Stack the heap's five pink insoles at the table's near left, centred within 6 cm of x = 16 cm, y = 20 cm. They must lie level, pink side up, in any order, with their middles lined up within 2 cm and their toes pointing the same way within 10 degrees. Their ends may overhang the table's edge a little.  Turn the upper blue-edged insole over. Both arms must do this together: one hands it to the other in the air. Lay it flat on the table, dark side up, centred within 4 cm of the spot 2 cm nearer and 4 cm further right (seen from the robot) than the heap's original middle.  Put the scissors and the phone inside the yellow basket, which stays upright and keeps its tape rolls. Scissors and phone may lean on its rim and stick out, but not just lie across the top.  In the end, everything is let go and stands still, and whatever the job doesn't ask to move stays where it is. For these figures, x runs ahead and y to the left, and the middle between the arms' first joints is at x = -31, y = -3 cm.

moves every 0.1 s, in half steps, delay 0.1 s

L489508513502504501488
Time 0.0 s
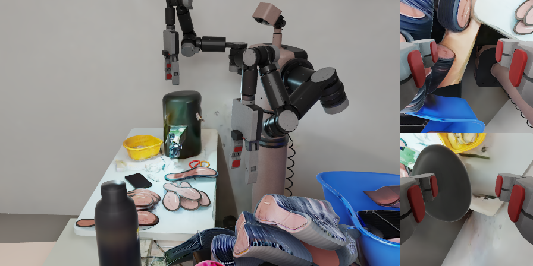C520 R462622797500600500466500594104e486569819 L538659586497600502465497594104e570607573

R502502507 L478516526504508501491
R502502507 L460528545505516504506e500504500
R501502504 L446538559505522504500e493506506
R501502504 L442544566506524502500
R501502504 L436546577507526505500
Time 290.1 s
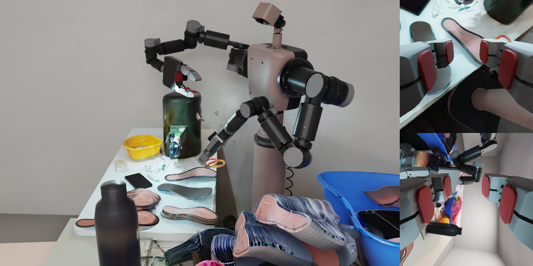C520 R496609705557514419508401489060e488572813 L509682678467569565561463570053e587645587

L563518585543482465500e557520485
L563512578544482461500e557516483
L562508569543480458507e555512484
L553500560541478458500e554510486
L544498550538478459500e549506488
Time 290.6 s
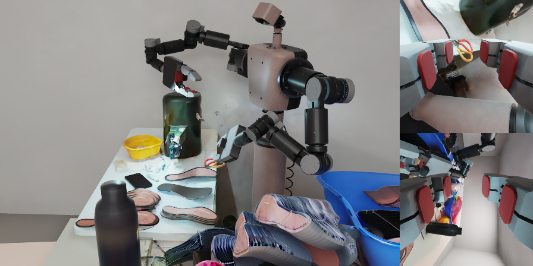C520 R496609705557514419508401489060e488572813 L525683699474547584527420553048e601649582

L536500536533478461500e545504489
L531502526528482465506e539502491
L522502516523486472500e531500492
L514502509516488480500e522498493
L509504505509492488500e514498497
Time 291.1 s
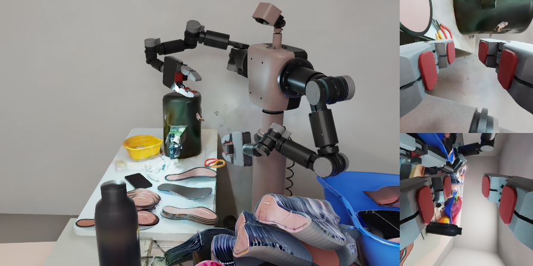C520 R496609705557514419508401489060e488572813 L531683705471533590493406532047e611650580

L506502502502498494506e504500499
hold
hold
hold
L500500500500500500505
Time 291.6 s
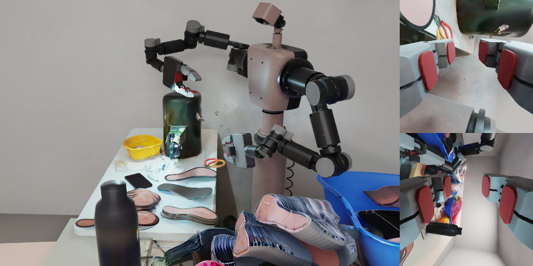C520 R496609705557514419508401489060e488572813 L532684706471533590490406531054e612649580

hold
hold
L500500500500500500505
L500500500500500500506
hold
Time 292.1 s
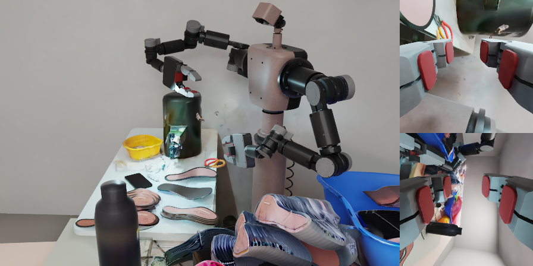C520 R496609705557514419508401489060e488572813 L532684706471533590490406531051e612649580

hold
L500500500500500500505
hold
L500516511
L503530522
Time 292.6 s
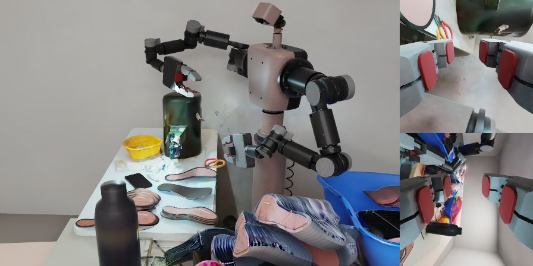C520 R496609705557514419508401489060e488572813 L531685706471533590490406532046e613651582

L505550540500500500506
L506568553e515540569
L508582560e517540583
L503582567
L503570556503500499508
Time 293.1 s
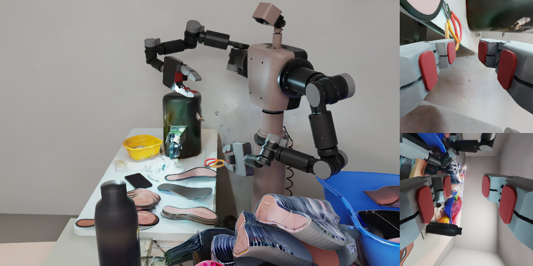C520 R496609705557514419508401489060e488572813 L533704720471533590491406532052e614658596

L501552545
L495546537e499514561
L490534533e501512562
L485524529501498498507
L487518525
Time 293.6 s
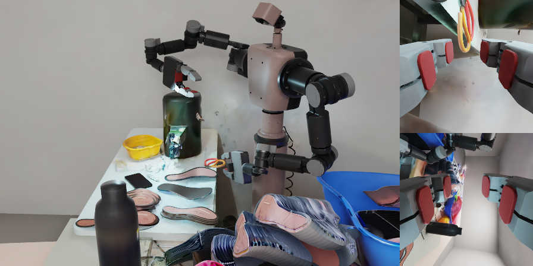C520 R496609705557514419508401489060e488572813 L532715729471533590490406531053e612661608

L495512513
L499502504
L500500500500500500507
hold
hold
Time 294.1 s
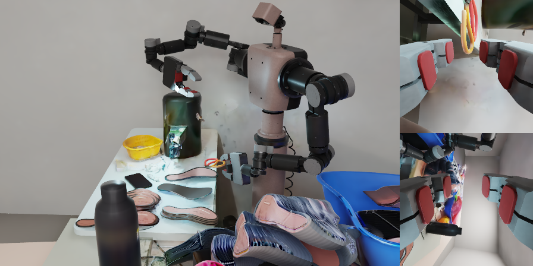C520 R496609705557514419508401489060e488572813 L531717732471533590490406532049e610661611

hold
L500500500500500500505
hold
hold
L500500500500500500506
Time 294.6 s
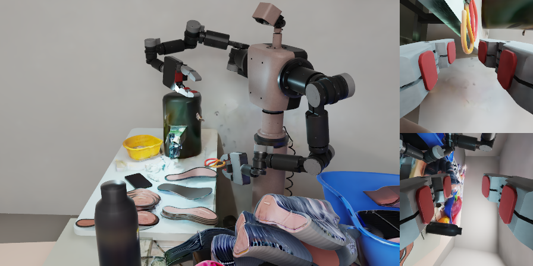C520 R496609705557514419508401489060e488572813 L531717732471533590490406532051e610661611

hold
hold
hold
L498500499500500500506
hold
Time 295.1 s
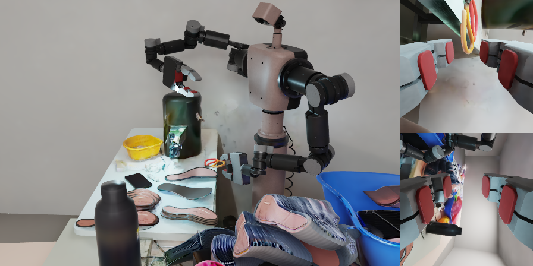C520 R496609705557514419508401489060e488572813 L531717732471533590490406532052e610661611

hold
hold
L500500500500500500507
hold
hold
